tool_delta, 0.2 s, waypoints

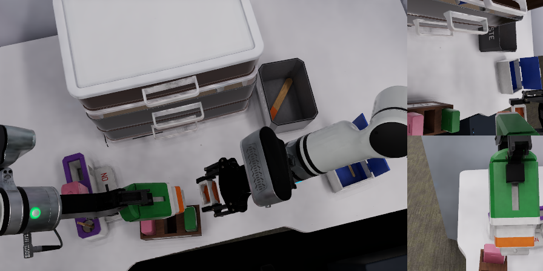R 9 733 109, -67 73 -14, -20 0 98, 44. L -103 667 85, 70 70 14, 69 -71 14, 33. Camera 978, 0 96 28, 100 0 0

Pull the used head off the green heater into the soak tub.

R279528477501434492456 L500500500500500500467
